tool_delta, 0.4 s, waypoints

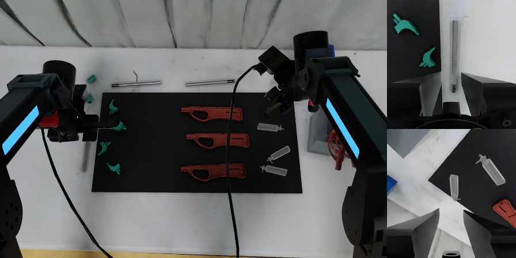R 192 768 389, -9 93 35, -77 16 -62, 33. L -275 799 294, 0 100 3, -100 0 0, 27. Camera 853, -2 93 37, 100 2 0

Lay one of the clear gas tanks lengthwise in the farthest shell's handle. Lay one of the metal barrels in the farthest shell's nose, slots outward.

R501503533491508495499 L502501503500502500499
